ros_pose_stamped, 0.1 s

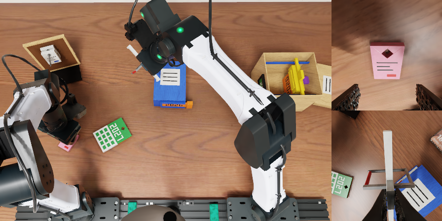R 397 75 195, 24 41 -88, 76 -64 -9, 8. L 214 333 56, -20 9 -98, -46 -89 1, 58. Camera 3 20 883, 34 0 -94, 0 -100 0
right_pose: {position: {x: 0.3969, y: 0.0745, z: 0.1948}, orientation: {x: -0.883, y: -0.400, z: -0.201, w: 0.142}}
right_gripper: {position: 0.0077}
left_pose: {position: {x: 0.2142, y: 0.3330, z: 0.0561}, orientation: {x: -0.965, y: 0.238, z: 0.107, w: 0.021}}
left_gripper: {position: 0.0579}

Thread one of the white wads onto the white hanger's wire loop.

right_pose: {position: {x: 0.3970, y: 0.0746, z: 0.1949}, orientation: {x: -0.883, y: -0.400, z: -0.200, w: 0.141}}
right_gripper: {position: 0.0000}
left_pose: {position: {x: 0.2392, y: 0.3342, z: 0.0792}, orientation: {x: -0.980, y: 0.197, z: 0.011, w: 0.029}}
left_gripper: {position: 0.0580}
